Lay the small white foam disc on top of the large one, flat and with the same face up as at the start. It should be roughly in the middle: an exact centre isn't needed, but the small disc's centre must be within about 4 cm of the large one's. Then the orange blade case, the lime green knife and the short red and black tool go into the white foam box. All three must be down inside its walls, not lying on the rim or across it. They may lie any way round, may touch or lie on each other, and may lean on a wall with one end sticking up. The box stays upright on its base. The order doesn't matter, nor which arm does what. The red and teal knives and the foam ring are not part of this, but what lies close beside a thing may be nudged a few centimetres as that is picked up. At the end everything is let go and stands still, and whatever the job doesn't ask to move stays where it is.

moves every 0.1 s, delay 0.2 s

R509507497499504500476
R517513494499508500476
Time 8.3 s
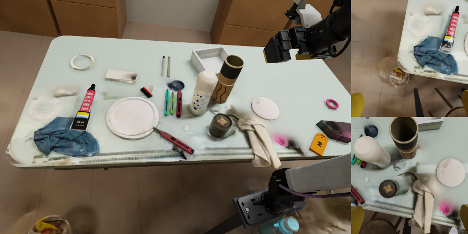C553 R581573359484588545595502531094 L416571310485587546595500531094

R528521490498513500487
R532520488499516500500
R534519488501516500500
R534520489501514500500
R534521489501513500500
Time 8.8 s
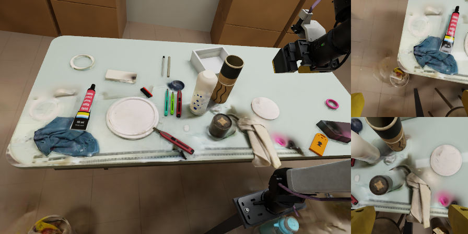C553 R591582356491590542599503516071 L416571310485587546595500531094

R534521490501513500500
R532521490501512500500
R531521491501512500500
R530521491501511500500
R531522491501511500500
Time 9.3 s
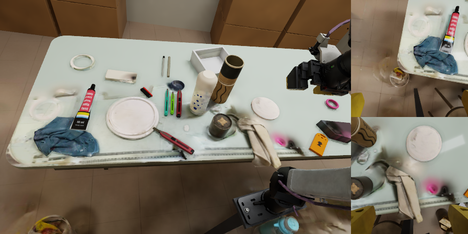C553 R605591351500591541600503495071 L416571310485587546595500531094

R531522491501511500500
R531521491501511500500
R530521492501511500500
R531521492501511500500
R531523492500511500500
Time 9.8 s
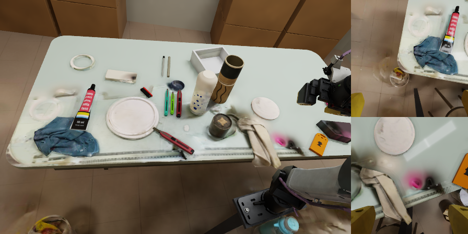C553 R620603345508593537596503472071 L416571310485587546595500531094

R532525492500512500500
R532526492499512500500
R533526492499512500500
R535525492499512499500
R536526491499513499500
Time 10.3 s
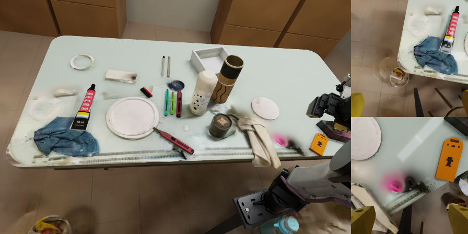C553 R632612341514593534590503456071 L416571310485587546595500531094

R535527491498514499500
R533526492498514499500
R524519495499511499500
R518519498500507498500
R513519501500504499500
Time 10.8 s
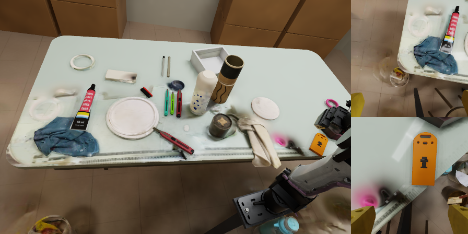C553 R645623337519594528580502441071 L416571310485587546595500531094

R511521501
R509520501
R506513500
R505510500
R504509500
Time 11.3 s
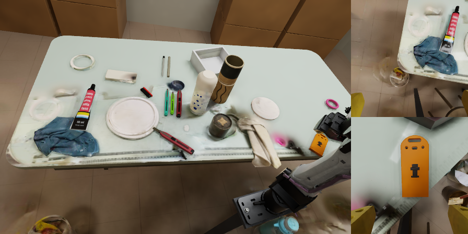C553 R650630338520594527578501437071 L416571310485587546595500531094

R502512500
R501513499
R501513499
R501512500
R500510500
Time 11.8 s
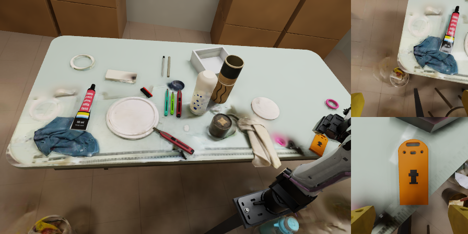C553 R651633339521594528578501437071 L416571310485587546595500531094

R499507499
R499505498
R498504498
R497504497
R497504497
